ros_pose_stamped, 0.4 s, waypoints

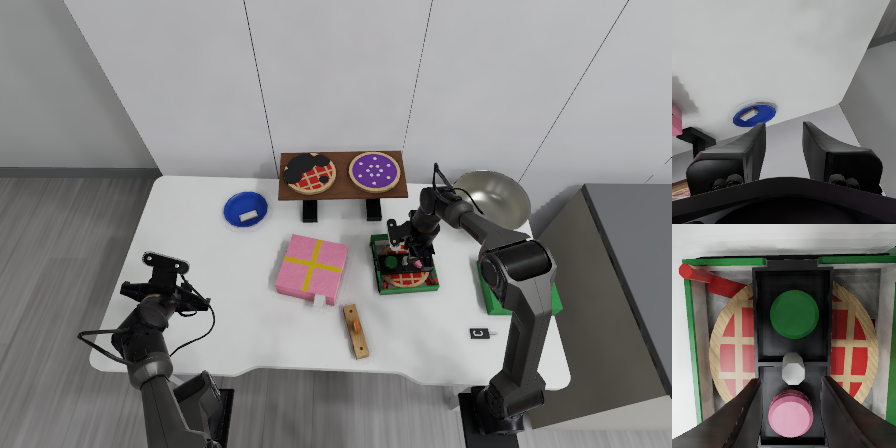R 361 -162 81, -2 17 -99, 100 7 -1, 32. L 222 370 209, 68 14 -72, 12 95 29, 29. Camera -131 37 982, 54 -1 -84, -1 -100 0
right_pose: {position: {x: 0.3606, y: -0.1625, z: 0.0811}, orientation: {x: -0.681, y: -0.727, z: -0.056, w: 0.065}}
right_gripper: {position: 0.0320}
left_pose: {position: {x: 0.2222, y: 0.3699, z: 0.2087}, orientation: {x: 0.108, y: 0.920, z: 0.115, w: 0.358}}
left_gripper: {position: 0.0294}

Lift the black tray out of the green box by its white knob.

right_pose: {position: {x: 0.3562, y: -0.1602, z: 0.0489}, orientation: {x: -0.678, y: -0.730, z: -0.050, w: 0.068}}
right_gripper: {position: 0.0325}
left_pose: {position: {x: 0.2235, y: 0.3720, z: 0.2107}, orientation: {x: 0.103, y: 0.920, z: 0.116, w: 0.359}}
left_gripper: {position: 0.0295}
